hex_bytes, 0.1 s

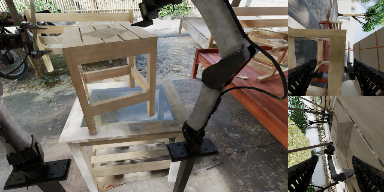R -51 73 607, -80 37 47, 31 93 -20, 85. L -426 188 665, 76 14 64, 10 -99 10, 93. Camera 581, 0 59 80, 100 0 0

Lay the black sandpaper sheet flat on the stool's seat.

80080080080080080018B80080080080080080000F
